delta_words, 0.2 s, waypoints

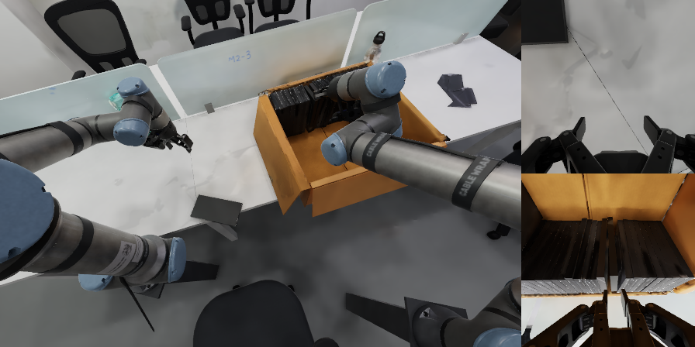R 179 512 599, -25 67 70, -94 -2 -33, 24. L -399 645 469, 0 100 0, -97 0 25, 88. Camera 761, -8 88 46, 100 9 0

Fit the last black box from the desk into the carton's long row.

R left 29 up 40 near 10 tipleft 1 open 26 L right 0
